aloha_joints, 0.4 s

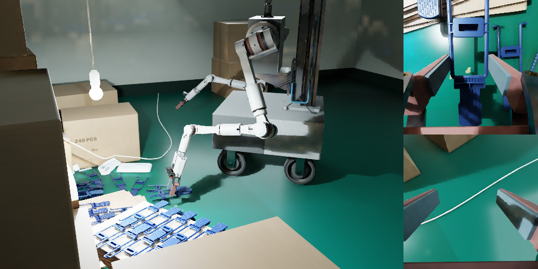R joints 111 -80 -86 -76 16 52 -7, 703 -388 211, 72 2 -69, -1 -100 -4, 78. L joints -66 -64 98 -108 -4 69 -51, 404 593 82, 24 20 -95, 54 -84 -4, 55. Torso joints 43. Base. Head 58 49. Camera -192 2133 975, 26 -90 -34, -96 -27 0
[-1.158, -1.124, 1.710, -1.879, -0.078, 1.213, -0.889, 0.71, 1.932, -1.388, -1.507, -1.330, 0.272, 0.907, -0.117, 1.00, 0.043, 0.000, 0.000, 0.000, 1.018, 0.860]

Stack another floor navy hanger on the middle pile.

[-1.382, -1.145, 1.523, -1.614, -0.194, 1.206, -0.570, 0.55, 1.932, -1.388, -1.507, -1.330, 0.272, 0.907, -0.117, 1.00, 0.043, 0.000, 0.000, 0.000, 1.017, 0.860]
